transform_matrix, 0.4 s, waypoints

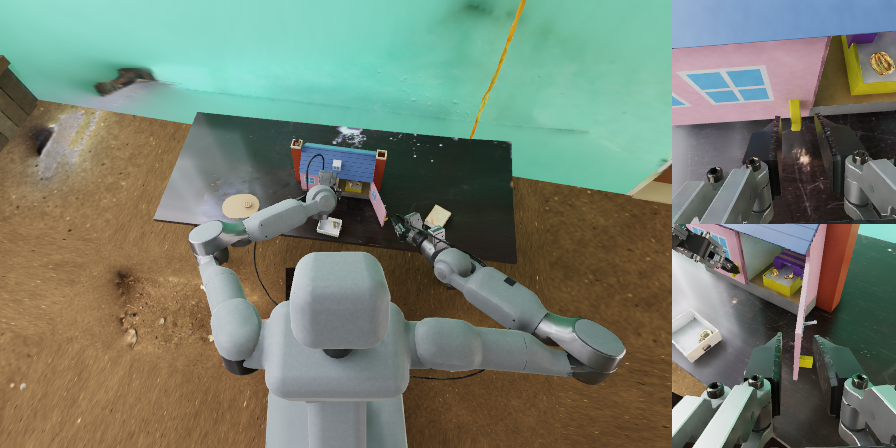R 455 -201 191, 78 38 -50, 44 -90 0, 23. L 640 16 72, 60 -10 -79, -16 -99 0, 22. Camera -142 7 1274, 47 -1 -88, 0 -100 1
right matrix: 0.454 0.437 0.776 0.455 0.217 -0.899 0.380 -0.201 0.864 -0.004 -0.503 0.191; gripper: 0.023
left matrix: 0.781 -0.155 0.604 0.640 -0.121 -0.988 -0.097 0.016 0.612 0.002 -0.791 0.072; gripper: 0.022

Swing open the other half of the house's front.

right matrix: 0.454 0.438 0.776 0.455 0.217 -0.899 0.380 -0.201 0.864 -0.004 -0.503 0.191; gripper: 0.024
left matrix: 0.781 -0.155 0.605 0.647 -0.125 -0.988 -0.092 0.016 0.612 -0.003 -0.791 0.064; gripper: 0.021
